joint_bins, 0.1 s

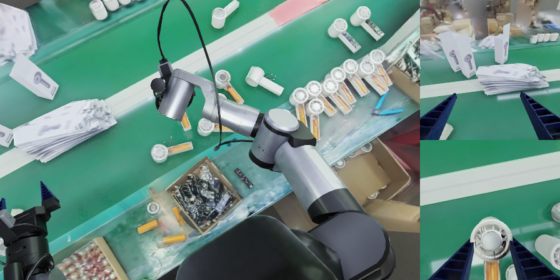R joints -70 -22 43 -54 -36 73 -41, 584 -134 111, 46 -8 -88, -17 -99 0, 52. L joints 3 34 16 -115 40 35 96, 495 379 240, 96 -6 -28, -8 -99 -6, 103. Camera 173 -26 1023, 23 -14 -96, -52 -86 0

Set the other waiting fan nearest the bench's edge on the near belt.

128 130 129 135 129 122 127 27 128 128 128 128 128 128 128 255
